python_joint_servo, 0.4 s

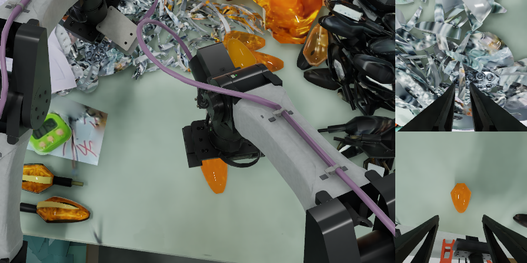R joints 30 100 69 -61 0 13, 260 -77 83, -1 -1 -100, 30 -95 1, 73. L joints -5 137 113 -58 0 106, 493 186 33, 14 -2 -99, -93 35 -14, 24. Camera 4 -3 839, 36 -4 -93, 13 -99 9
right.servo_j([0.528, 1.742, 1.210, -1.058, 0.000, 0.227])
right.gripper.move(0.073)
left.servo_j([-0.088, 2.392, 1.976, -1.016, 0.004, 1.846])
left.gripper.move(0.024)

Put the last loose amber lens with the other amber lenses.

right.servo_j([0.518, 1.847, 1.157, -0.892, -0.004, 0.208])
left.gripper.move(0.025)
